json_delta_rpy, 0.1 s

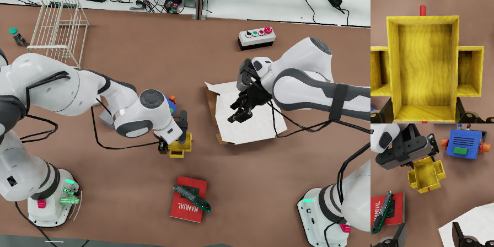R 244 -135 284, -14 50 -86, 95 -18 -26, 61. L 203 102 78, 2 -7 -100, -100 -3 -2, 73. Camera -200 1 1110, 43 3 -90, 8 -100 1

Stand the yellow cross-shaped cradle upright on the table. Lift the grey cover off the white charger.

{"right": {"position": {"x": -8.4, "y": -3.4, "z": -3.2}, "rotation": {"roll": -2.7, "pitch": 0.0, "yaw": -1.8}}, "left": {"position": {"x": -3.0, "y": 0.6, "z": -7.8}, "rotation": {"roll": 0.8, "pitch": 0.2, "yaw": -0.2}, "grip": 0.37}}
